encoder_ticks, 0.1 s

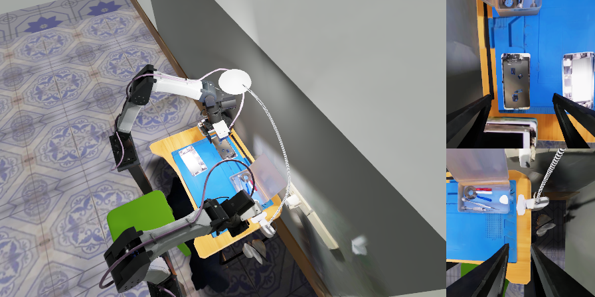R joints 9 80 56 -41 -1 6, 319 -255 140, 41 8 -91, 7 -100 -6, 31. L joints -16 122 99 -59 18 69, 409 135 97, 4 -34 -94, -100 -6 -2, 88. Camera 144 -506 1074, 22 50 -84, 91 -41 0
2154,2955,2683,1582,2039,2120,31,1862,3436,3172,1381,2255,2831,88

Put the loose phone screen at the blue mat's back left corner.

2154,2955,2683,1582,2039,2120,33,1856,3424,3164,1367,2257,2819,89
